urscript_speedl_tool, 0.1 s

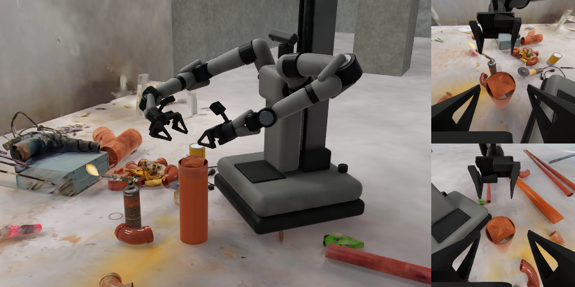R -139 558 1625, 73 45 -51, -58 1 -82, 89. L -27 557 1574, -74 45 50, 57 0 83, 89. Camera 974, 0 34 94, 100 0 0

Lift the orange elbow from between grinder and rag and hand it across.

speedl(in_tool([-0.102, 0.003, -0.002, -0.15, -0.32, -0.02]), a=5) # right
rq_move(0) # right
speedl(in_tool([0.000, 0.000, 0.000, 0.00, 0.00, 0.00]), a=5) # left
rq_move(0) # left
